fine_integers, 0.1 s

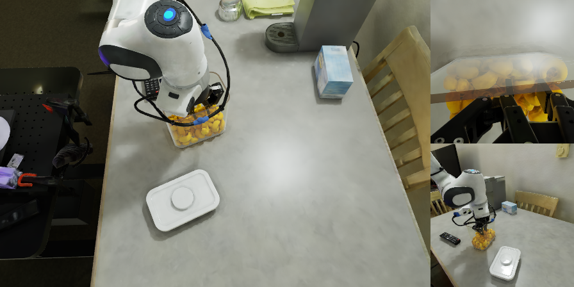R 569 25 59, 11 16 -98, 95 27 15, 32. Camera 578 -391 691, 3 45 -89, 100 -7 0
56922,2505,5895,-18720,-24967,-3064,3223

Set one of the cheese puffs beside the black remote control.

56947,2527,5889,-18717,-24969,-3068,2616
